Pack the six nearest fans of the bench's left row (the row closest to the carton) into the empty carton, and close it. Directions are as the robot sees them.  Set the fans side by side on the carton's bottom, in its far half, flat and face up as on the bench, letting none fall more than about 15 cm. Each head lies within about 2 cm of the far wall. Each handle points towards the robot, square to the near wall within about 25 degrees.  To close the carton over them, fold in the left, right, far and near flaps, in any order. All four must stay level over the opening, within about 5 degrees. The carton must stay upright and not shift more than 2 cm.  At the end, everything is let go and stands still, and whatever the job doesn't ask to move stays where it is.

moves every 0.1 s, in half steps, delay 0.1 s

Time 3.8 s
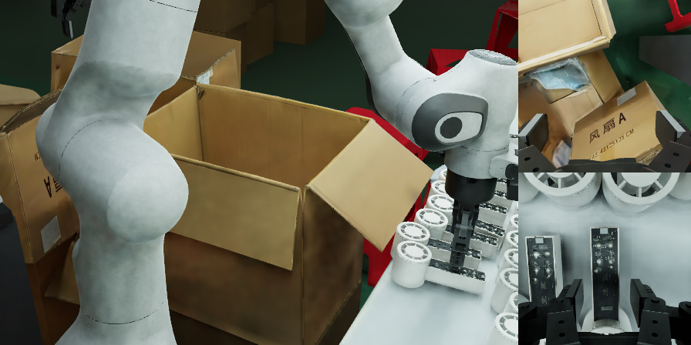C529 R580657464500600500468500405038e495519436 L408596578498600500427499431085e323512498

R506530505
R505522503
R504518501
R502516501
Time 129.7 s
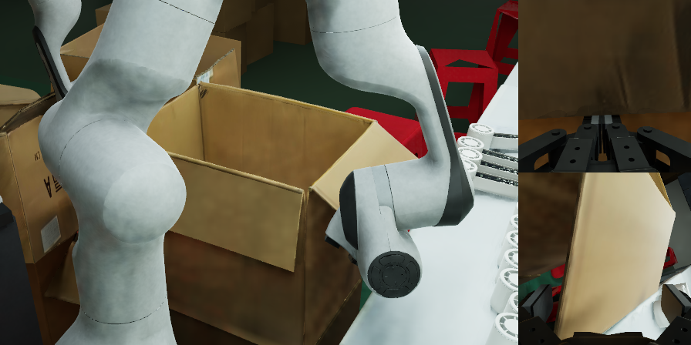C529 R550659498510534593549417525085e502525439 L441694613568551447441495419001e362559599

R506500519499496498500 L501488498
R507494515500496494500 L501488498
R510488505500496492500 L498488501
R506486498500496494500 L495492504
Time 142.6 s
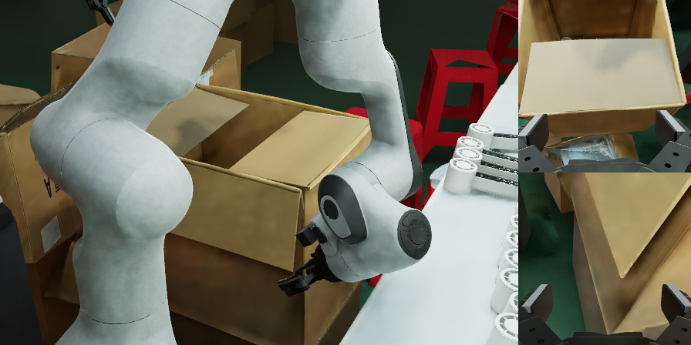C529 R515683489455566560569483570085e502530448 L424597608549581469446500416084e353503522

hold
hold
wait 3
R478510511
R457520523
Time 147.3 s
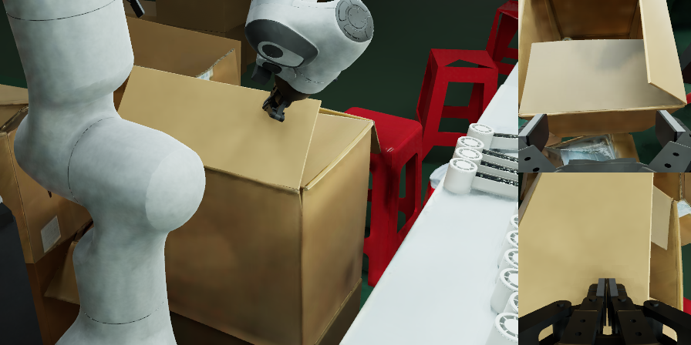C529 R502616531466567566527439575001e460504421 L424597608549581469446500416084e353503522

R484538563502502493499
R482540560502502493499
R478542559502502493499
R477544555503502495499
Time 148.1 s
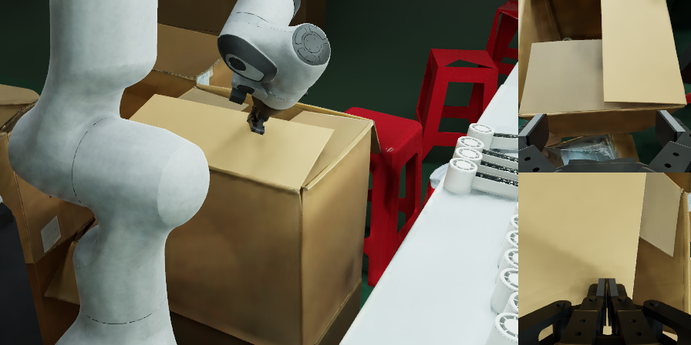C529 R494633552472567568522435573001e467510442 L424597608549581469446500416084e353503522

R492520521501500498499
R496520514501498496499
R499520511
R498520509
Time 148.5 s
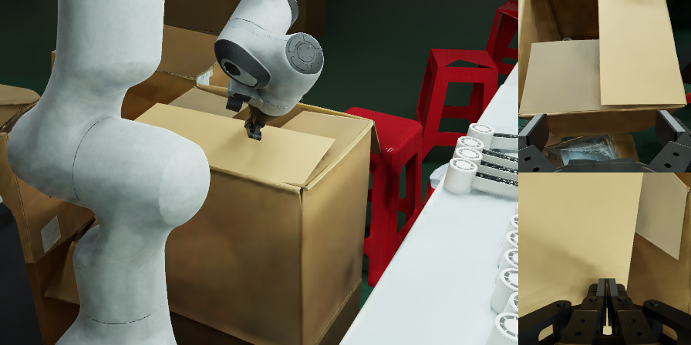C529 R493637555473567569520434573001e469513447 L424597608549581469446500416084e353503522

R497516509
R497514509
R498514509501498498499
R498518509
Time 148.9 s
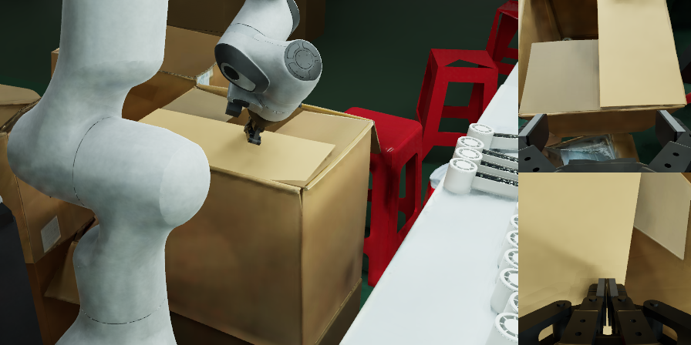C529 R492640556473567569519434573001e470514449 L424597608549581469446500416084e353503522

R500510506
R499504504
hold
hold
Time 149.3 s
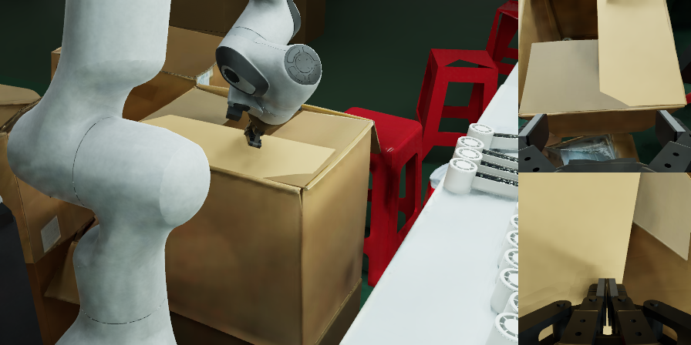C529 R492642557473567569518434572001e471515450 L424597608549581469446500416084e353503522

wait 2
R530464508
R560426511
R577420514502500501540
R563452508505500503540
R555486509503500503540
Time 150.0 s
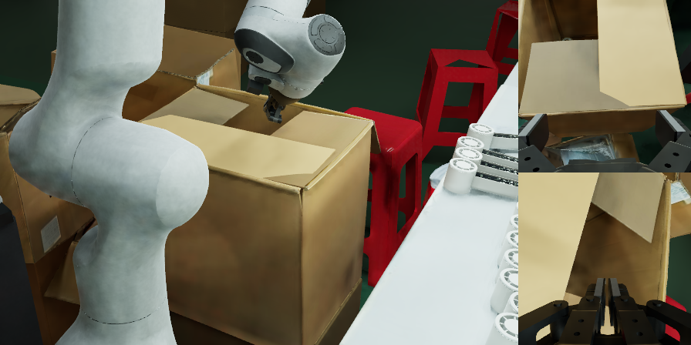C529 R504629560474566570519432571009e471513446 L424597608549581469446500416084e353503522

R563488514504500501540
R570486517509500502540
R569500513509500502540
R569504513509500502540
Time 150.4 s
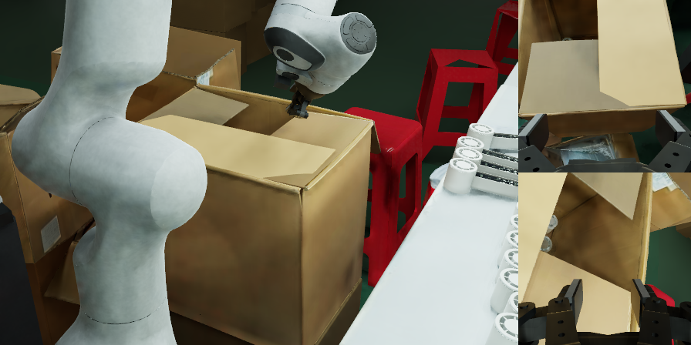C529 R519627562474562574520429567048e476515448 L424597608549581469446500416084e353503522

R570496517511500501537
R568494517511500503528
R569500515511500503520
R570500517511500501511
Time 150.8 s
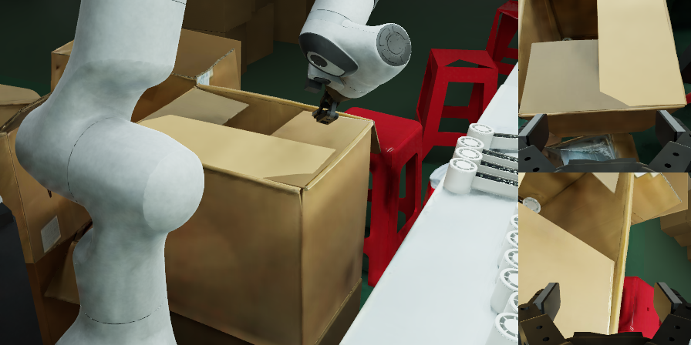C529 R531626565474557578521425562078e483519450 L424597608549581469446500416084e353503522

R570496517509500502500
R570496517509500502500
R569498515509500502500
R569498515509500502500
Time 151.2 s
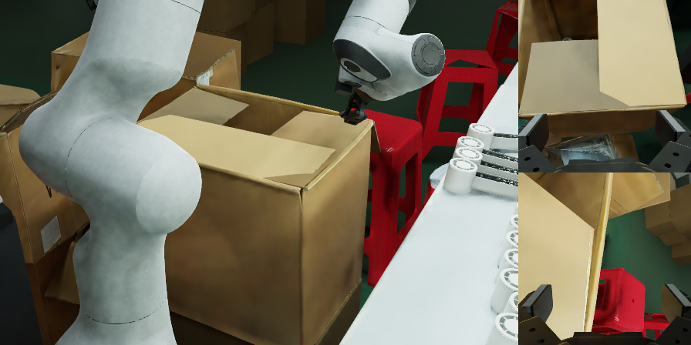C529 R546625568474551582522421557085e490525454 L424597608549581469446500416084e353503522

R568500517511500501500
R568504519511500501500
R568508519511500503500
R562522525509500503500
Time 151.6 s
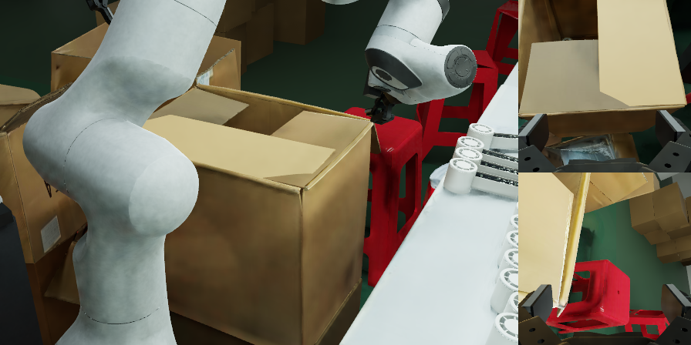C529 R560625571474545586523417550085e498533456 L424597608549581469446500416084e353503522

R555532531509500502500
R548542534509500502500
R534548536509500502500
R524554532508500500500
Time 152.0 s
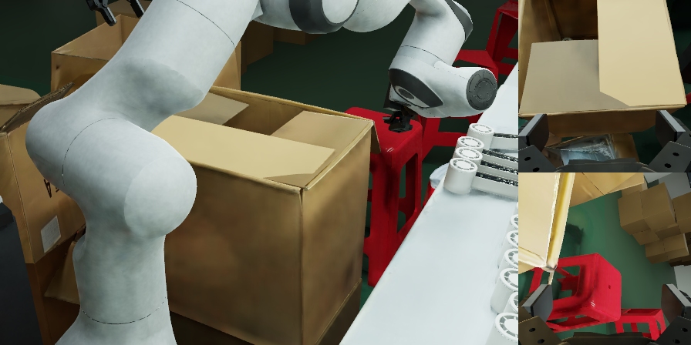C529 R571632577474539588524414545085e506546461 L424597608549581469446500416084e353503522

R517560535506500500500
R511560536
R512556532504500501500
R506546527
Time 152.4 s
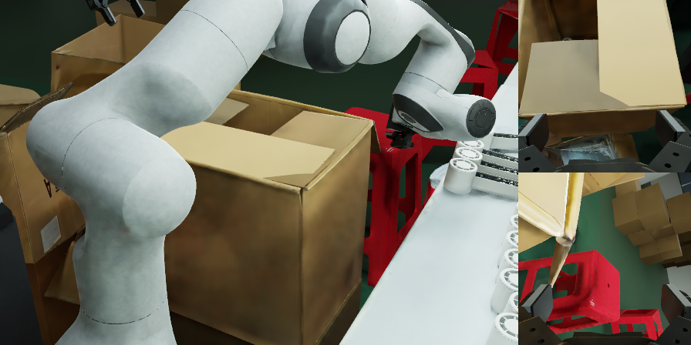C529 R574644583474536590524412542085e510560465 L424597608549581469446500416084e353503522

R506538521504500501500
R506518513
R503516511
R501516510
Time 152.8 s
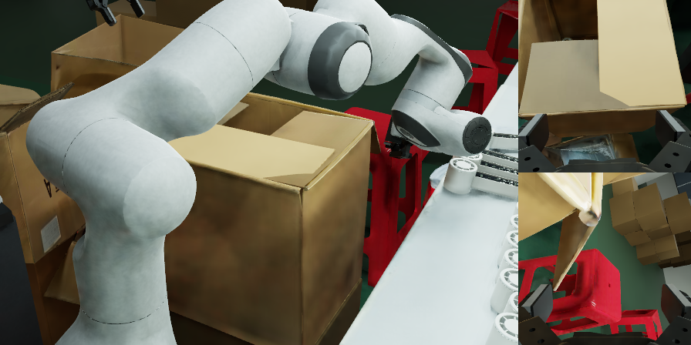C529 R575651587474534591525412540085e512569467 L424597608549581469446500416084e353503522

R501522510502500499500
R503520510
R504514507
R504510507
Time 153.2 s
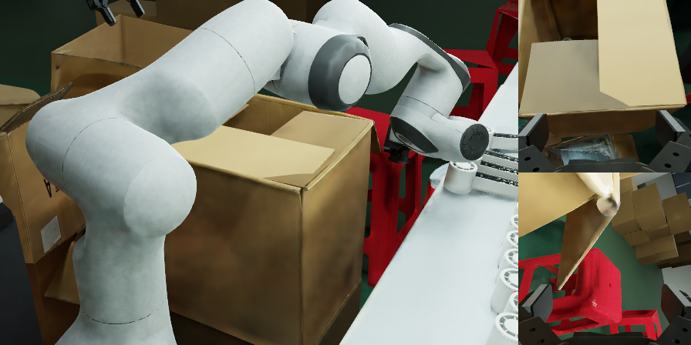C529 R575655589474533591524411539085e512574468 L424597608549581469446500416084e353503522

R502512508
R500516508501500502500
R499512504
R501504502
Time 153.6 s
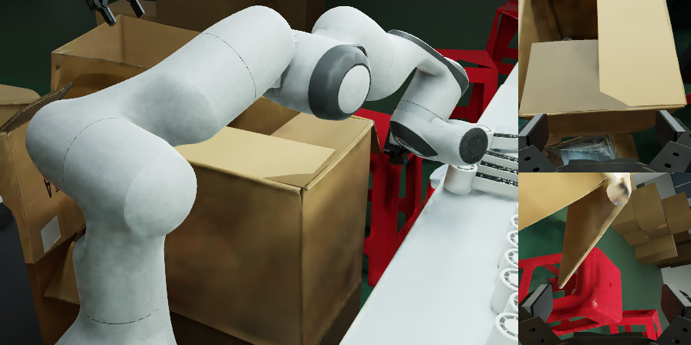C529 R575657590474532591525411539085e512577468 L424597608549581469446500416084e353503522

R502498499
hold
hold
hold
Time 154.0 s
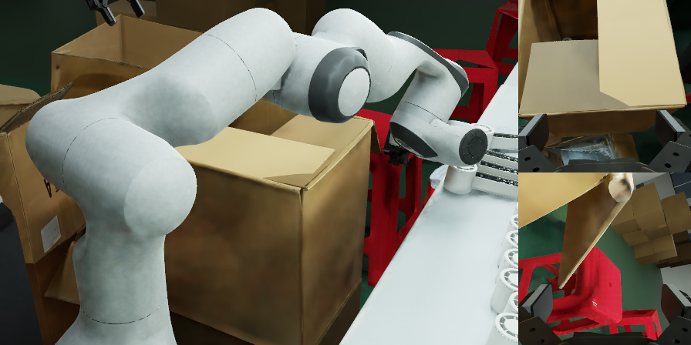C529 R575657591474532591525411538085e512578469 L424597608549581469446500416084e353503522

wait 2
R484508522
R467514543
R462518555
R471514549
R495486531505502496500
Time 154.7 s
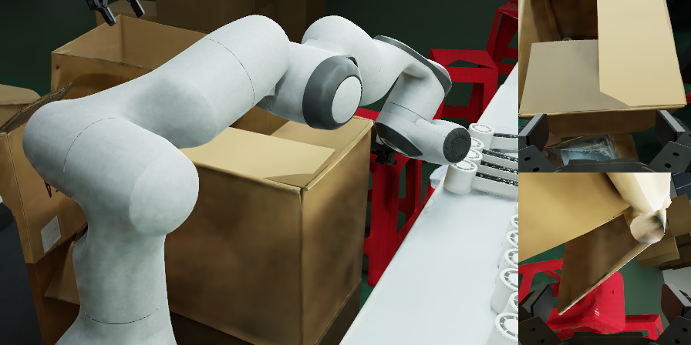C529 R568660598473533591525411539085e509582471 L424597608549581469446500416084e353503522

R507464523510502491500
R509446524513502488500
R504444526515502487500
R501438525516500483500
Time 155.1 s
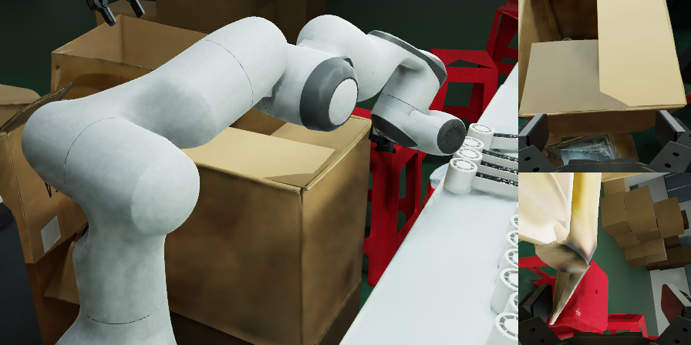C529 R569653604476528593519407533085e508582472 L424597608549581469446500416084e353503522

R502432520516498478500
R500426515514494477500
R497426511512492478500
R493422504505488482500
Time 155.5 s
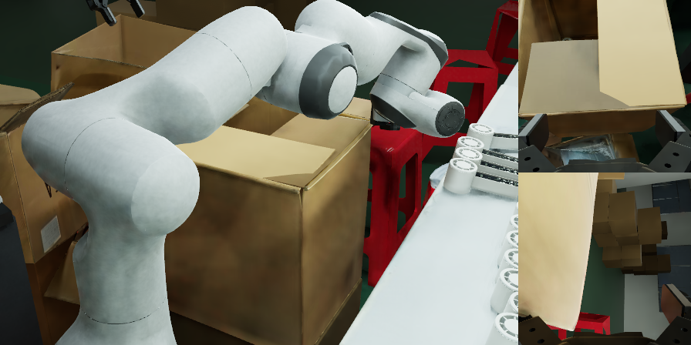C529 R569639608477522595503403523085e507577472 L424597608549581469446500416084e353503522

R489414499500484485500
R481398487491478497500
R472392477482476503500
R460402456473476508500
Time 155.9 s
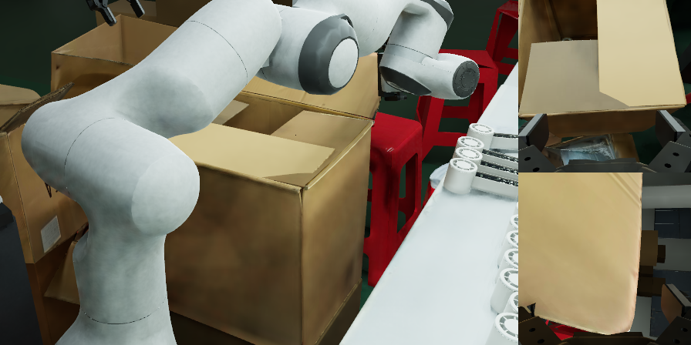C529 R567620606466526591493403525085e507566471 L424597608549581469446500416084e353503522

R450414444470478511500
R447450436472482511500
R455474440476488509500
R459488446477492507500
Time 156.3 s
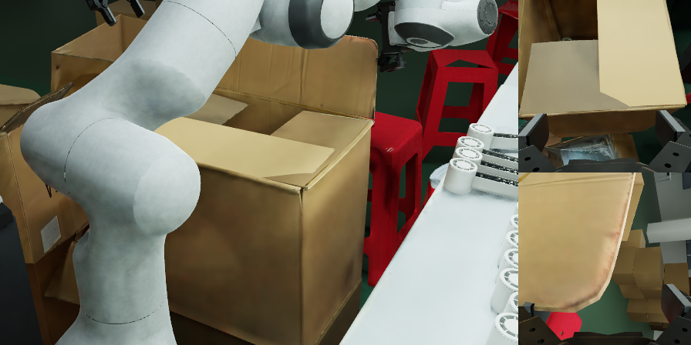C529 R558604595452539578495409542085e503551466 L424597608549581469446500416084e353503522

R457498446476494505500
R456506444474496504500
R455518442474498504500
R460528445478500503500e479456477
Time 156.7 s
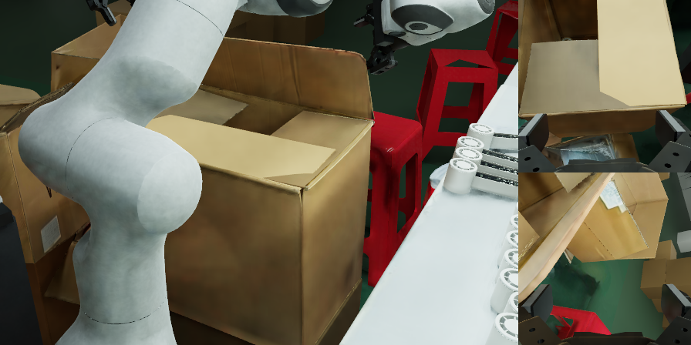C529 R549605584447550568496418557085e498540463 L424597608549581469446500416084e353503522

R464534448480500502500e481462479
R467542452480502502500
R470550457480502502500
R474554462481504499500
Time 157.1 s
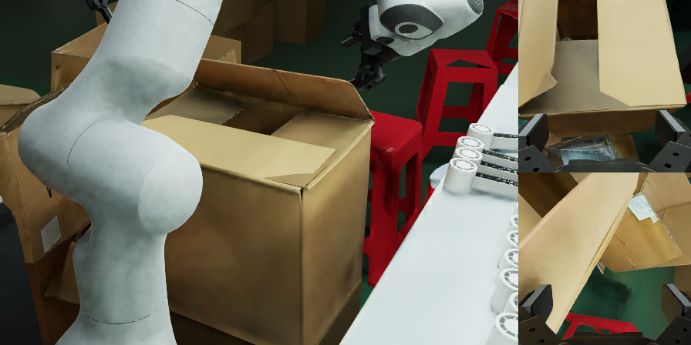C529 R542612573446559560498428570085e495533459 L424597608549581469446500416084e353503522

R475556466482504501500
R484556474485506500500
R490550482489506499500
R494544487491506498500
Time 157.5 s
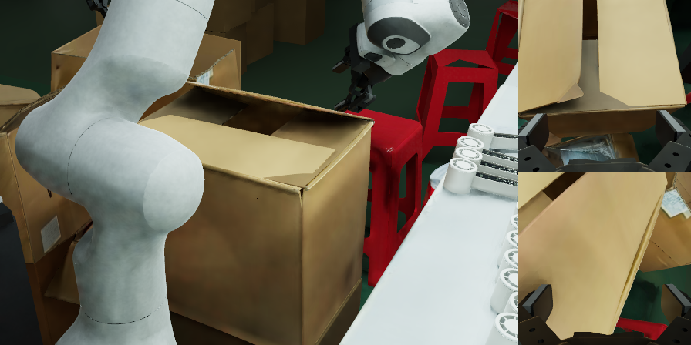C529 R538624567447565554501437578085e492531460 L424597608549581469446500416084e353503522

R493536490492504500500
R496526493494502500500
R499516496
R499516498498502499500
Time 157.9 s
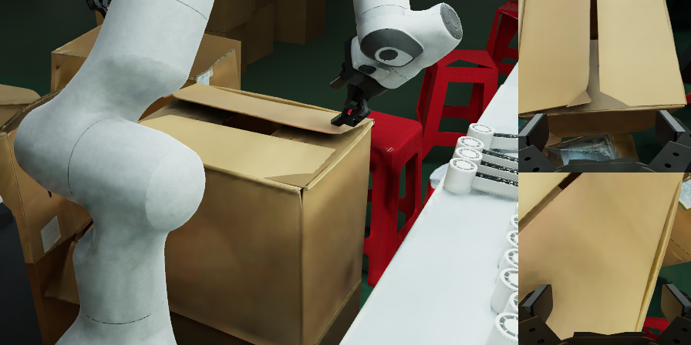C529 R536631565448568552503441581085e492532461 L424597608549581469446500416084e353503522

R499516496
R497516497498502499500
R497514497498502501500
R499512498498502501500
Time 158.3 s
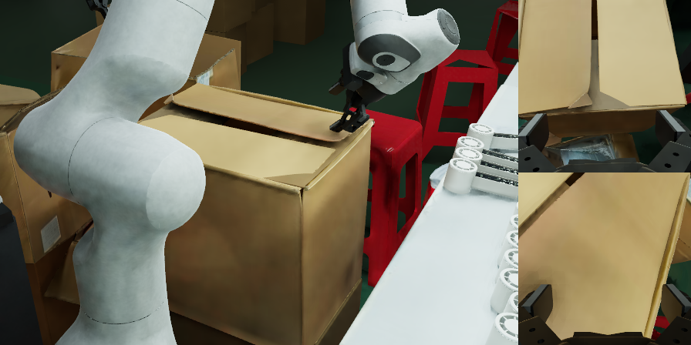C529 R536634564449569551504442582085e492532461 L424597608549581469446500416084e353503522

R499516498498502499500
R500510500
hold
hold
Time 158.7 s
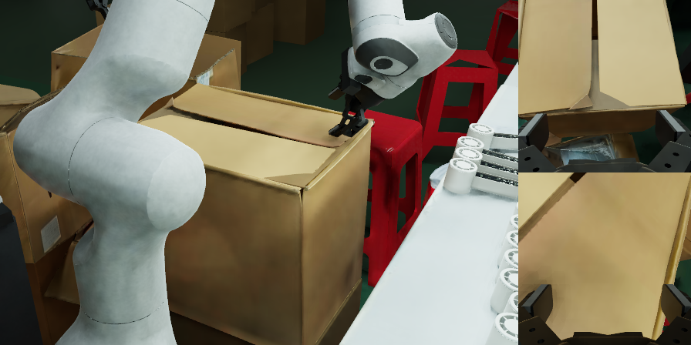C529 R536636564449570550504443582085e491533462 L424597608549581469446500416084e353503522

hold
hold
hold
hold
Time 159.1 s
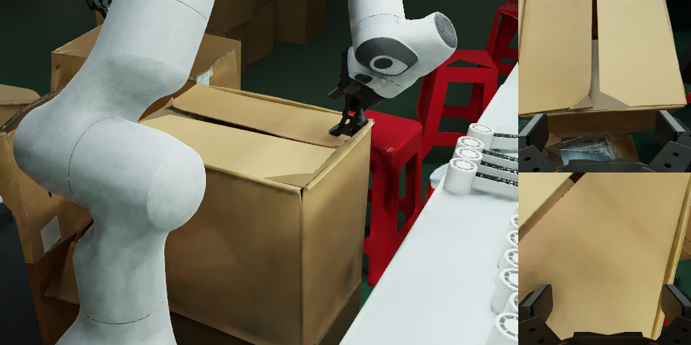C529 R536636564449570551504443582085e491532461 L424597608549581469446500416084e353503522

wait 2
R512464469
R525426438
R533400415
R530406418
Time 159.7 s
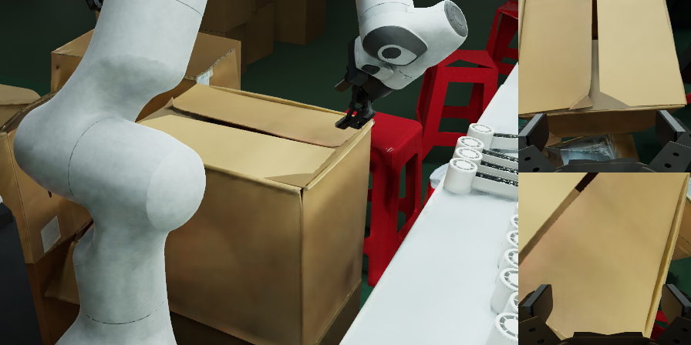C529 R540626556450570551504443582085e490527457 L424597608549581469446500416084e353503522

R524424428
R525422430
R515448454
R505482482
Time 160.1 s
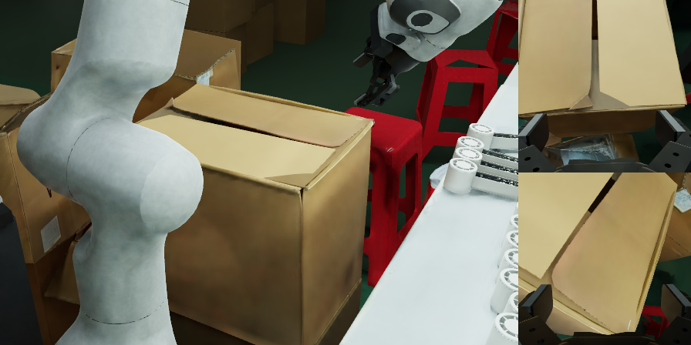C529 R545609542450570551505443582085e487519446 L424597608549581469446500416084e353503522

R493514506
R498510507
R504496499
R503496497
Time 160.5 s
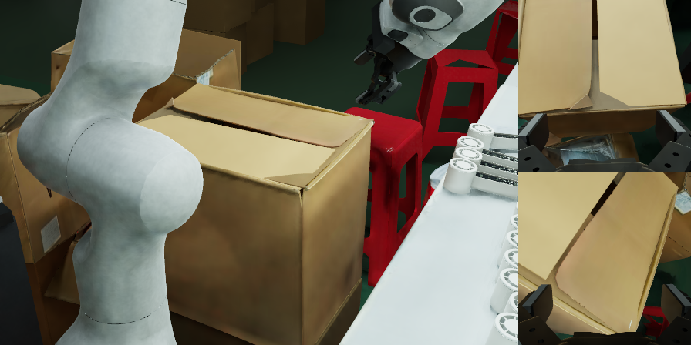C529 R545609541450570551504443582085e486518445 L424597608549581469446500416084e353503522

hold
hold
hold
hold
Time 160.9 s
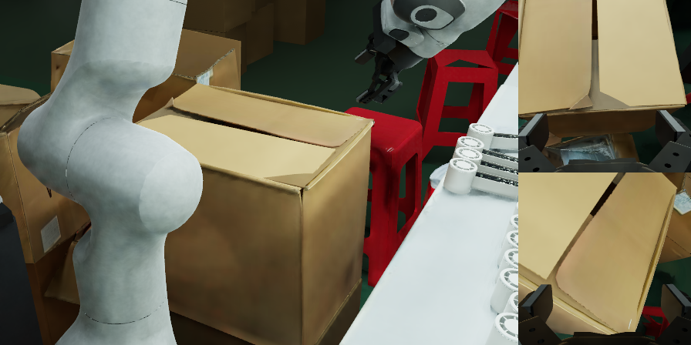C529 R545608541449570551504443582085e486518445 L424597608549581469446500416084e353503522

hold
hold
hold
hold
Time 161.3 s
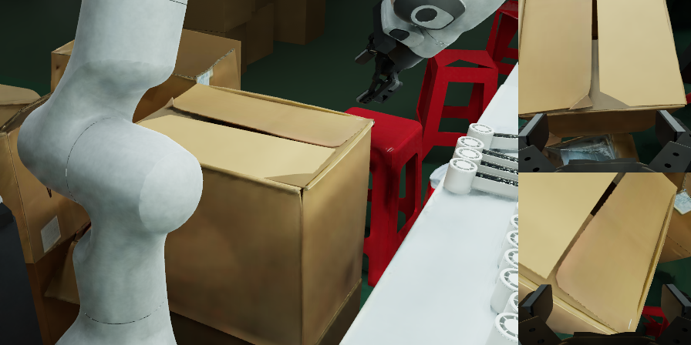C529 R545608541449570551504443582085e486518445 L424597608549581469446500416084e353503522

hold
hold
hold
hold
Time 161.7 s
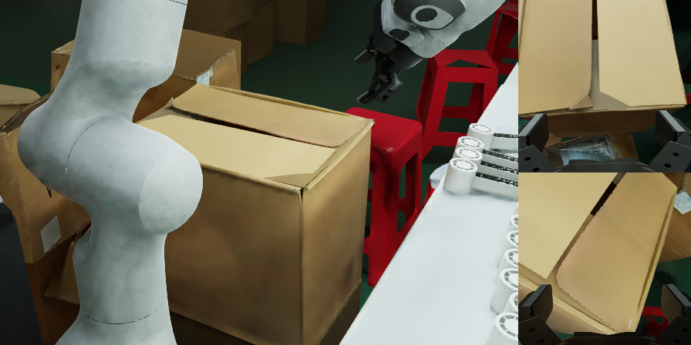C529 R545608541449570551504443582085e487518445 L424597608549581469446500416084e353503522

hold
hold
hold
hold
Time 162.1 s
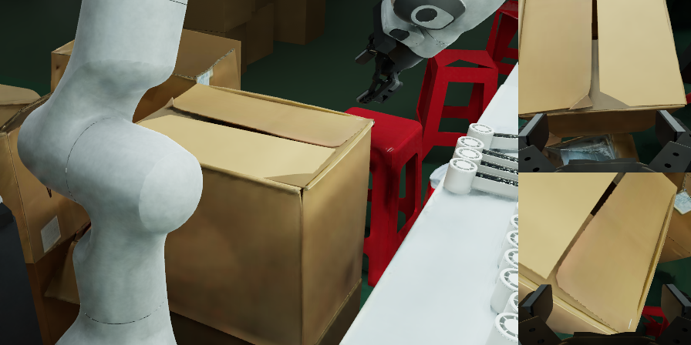C529 R545608541449570551504443582085e487518445 L424597608549581469446500416084e353503522

done
